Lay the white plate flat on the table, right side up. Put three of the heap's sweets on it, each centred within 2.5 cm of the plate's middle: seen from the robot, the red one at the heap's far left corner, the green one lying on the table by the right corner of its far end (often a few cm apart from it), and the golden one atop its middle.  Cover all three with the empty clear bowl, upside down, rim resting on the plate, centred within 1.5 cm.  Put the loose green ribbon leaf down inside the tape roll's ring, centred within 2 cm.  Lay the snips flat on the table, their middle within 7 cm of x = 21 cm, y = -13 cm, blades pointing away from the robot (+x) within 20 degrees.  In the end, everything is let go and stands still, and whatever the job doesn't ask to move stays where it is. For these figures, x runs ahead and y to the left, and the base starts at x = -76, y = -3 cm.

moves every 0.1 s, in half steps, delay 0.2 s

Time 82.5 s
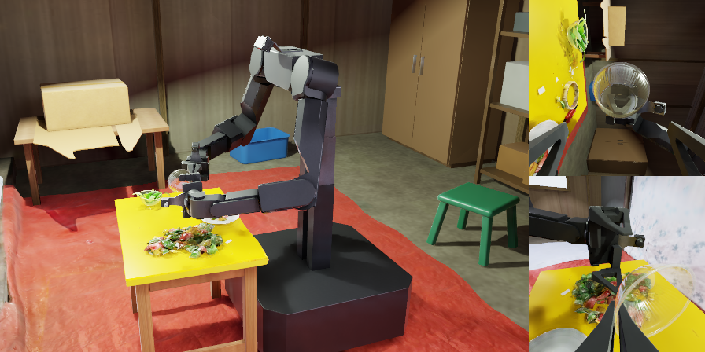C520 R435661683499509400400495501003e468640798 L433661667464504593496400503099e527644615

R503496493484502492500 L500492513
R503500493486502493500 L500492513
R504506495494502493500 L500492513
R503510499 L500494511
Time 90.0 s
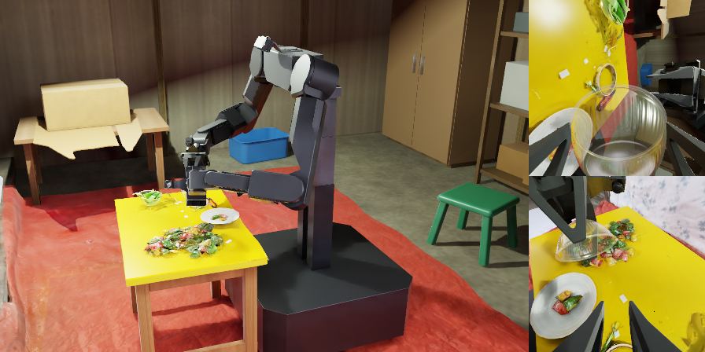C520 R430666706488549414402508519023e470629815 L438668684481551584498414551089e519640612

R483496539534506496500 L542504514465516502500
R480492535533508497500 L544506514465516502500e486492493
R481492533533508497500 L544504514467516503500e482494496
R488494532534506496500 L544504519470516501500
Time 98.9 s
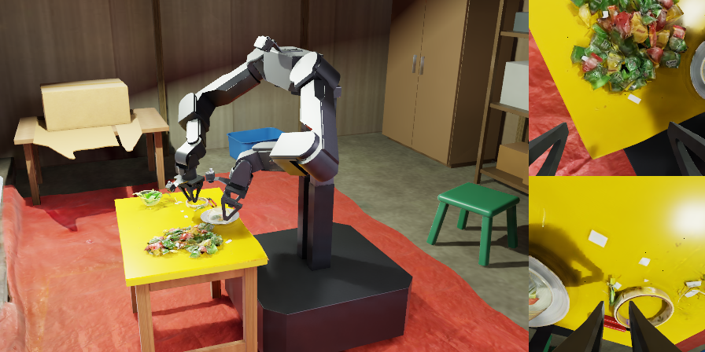C520 R432690705507599510423499563023e424610768 L470670634467594503508500600099e528598578

R515532506e500508487
R511520506
R504510501
R506508500
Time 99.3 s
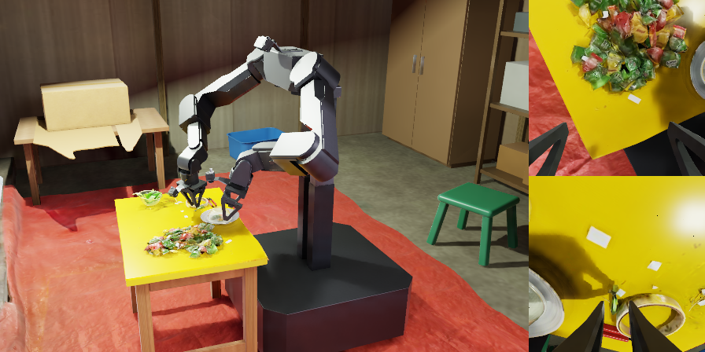C520 R434694706508599511422499563023e424611767 L470670634467594503508500600099e528598578

R506506500
R506508500
R506508500
R506512500
R506516500
R507516503
R511520504
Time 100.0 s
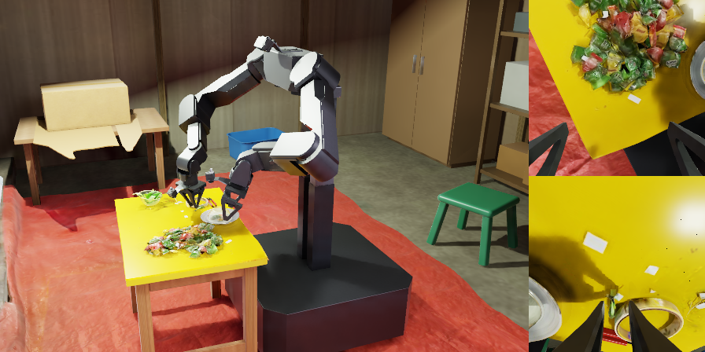C520 R433695706507599510422499563023e424611767 L470670634467594503508500600099e528598578

R513524505
R513522505
R513516505
R511510504
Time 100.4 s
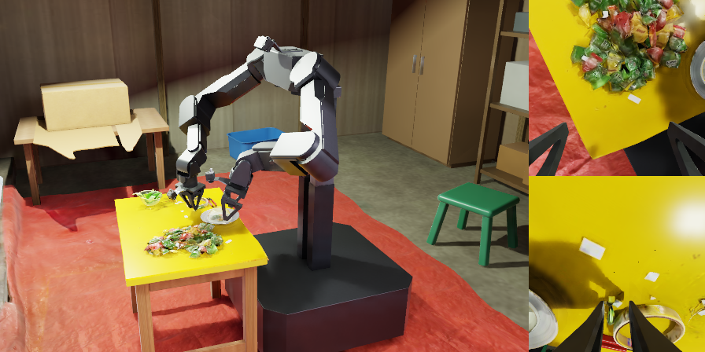C520 R432697706507599510422499563023e425612766 L470670634467594503508500600099e528598578

R514510503
R514510503
R509508504
R504504501
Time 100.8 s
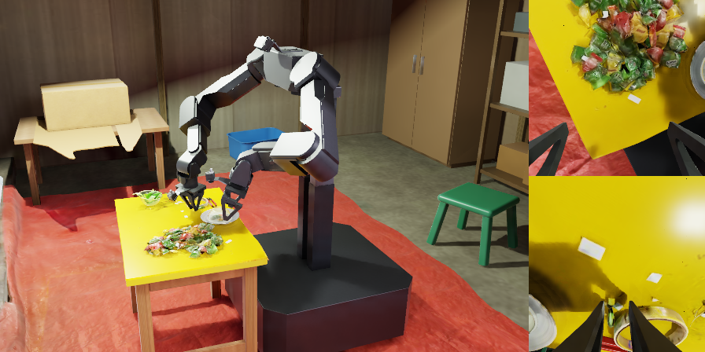C520 R433698706507599511422499563023e425613766 L470670634467594503508500600099e528598578

hold
hold
hold
R502502501500498500495
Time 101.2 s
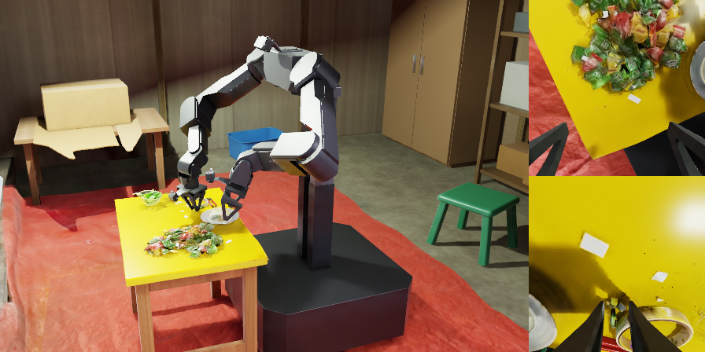C520 R434699706508599511422500563023e425613766 L470670634467594503508500600099e528598578

R502502501500498500495
R500502500500500500492
R500502500500500500492
R500502500500500500493
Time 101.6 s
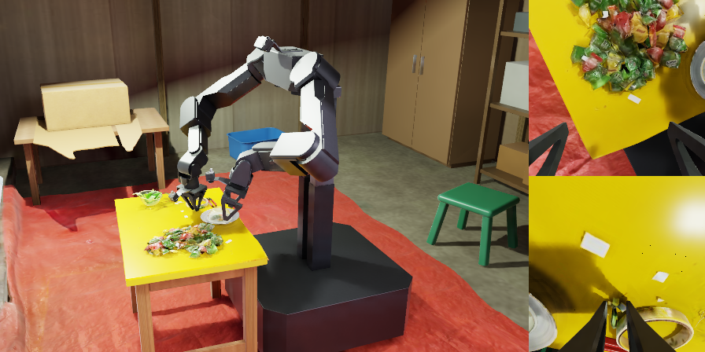C520 R434699706508599511422500562017e425613766 L470670634467594503508500600099e528598578

R500502500500500500495
R500502500500500500495
R500502500500500500495
R500502500500500500495
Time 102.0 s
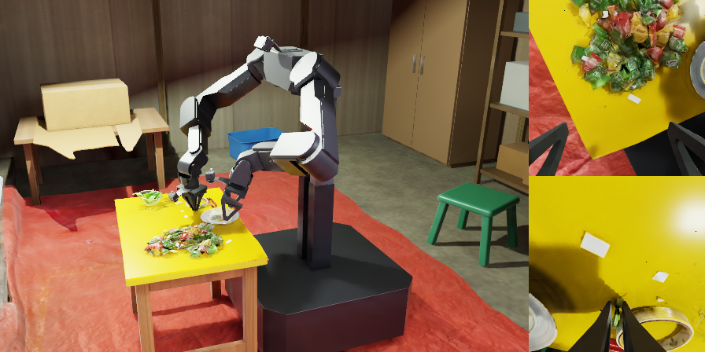C520 R434699706508599511422500562010e425613766 L470670634467594503508500600099e528598578

R501476496500500500506
R500450494
R495426507
R481410527
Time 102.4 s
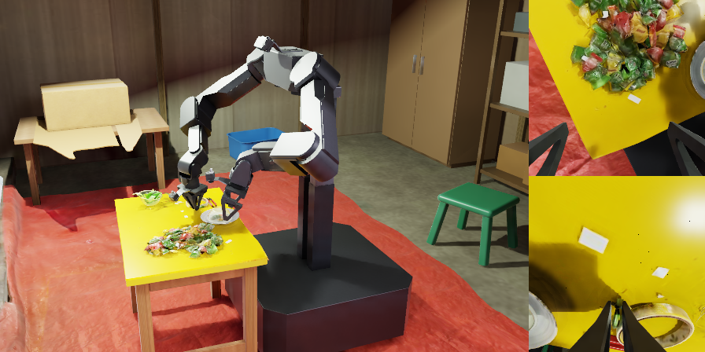C520 R435697707509599512422500563010e425612767 L470670634467594503508500600099e528598578

R474450559
R479494563
R484516560
R496514539e501490526
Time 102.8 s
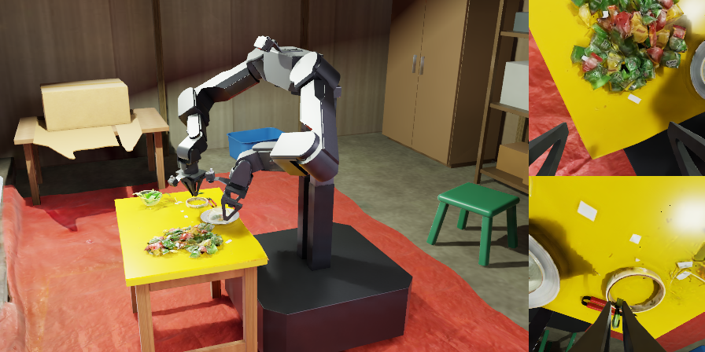C520 R433686713508599511421499562010e423605774 L470670634467594503508500600099e528598578

R500522517e500502504
R500528504
R494530498
R496532499
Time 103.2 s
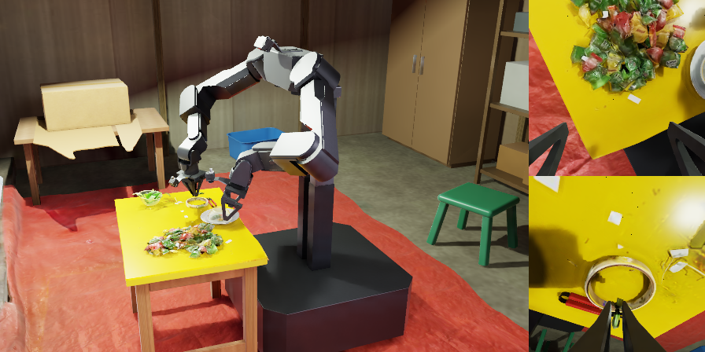C520 R432690719509599511422500562010e424605780 L470670634467594503508500600099e528598578

R498524499
R496512500
R496506500
R496506499
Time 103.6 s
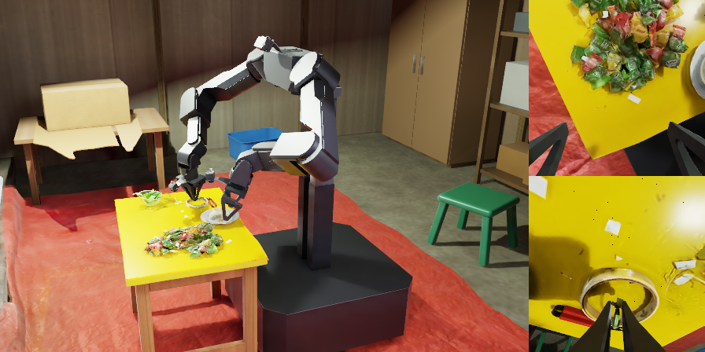C520 R432694719508599511422500562010e424607779 L470670634467594503508500600099e528598578

R496506499
R498508499
R499506497
R498512499
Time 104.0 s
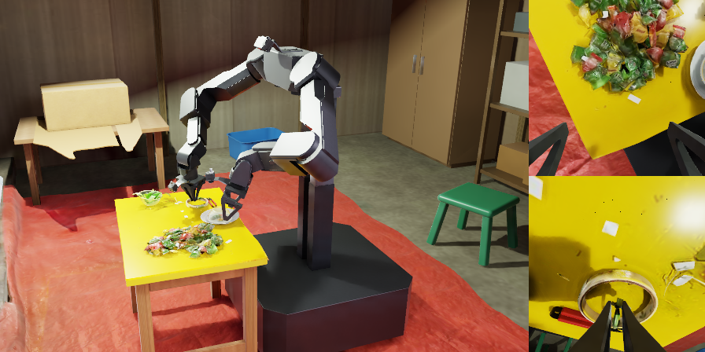C520 R431694719508599511422500562010e425607778 L470670634467594503508500600099e528598578

R499516497
R500514500
R500514500
R498516499
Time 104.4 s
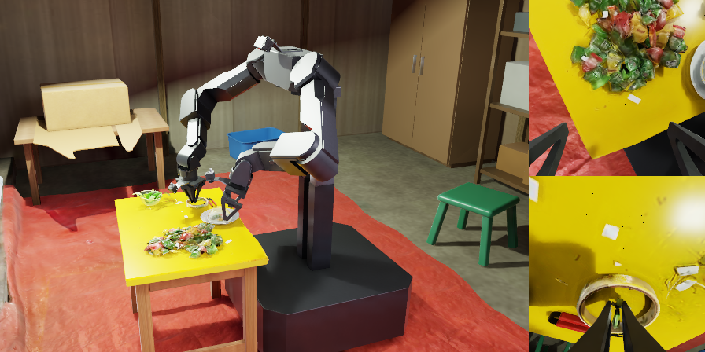C520 R431696719508599511422500562010e425608778 L470670634467594503508500600099e528598578

R499514502
R500508500
hold
R498504499
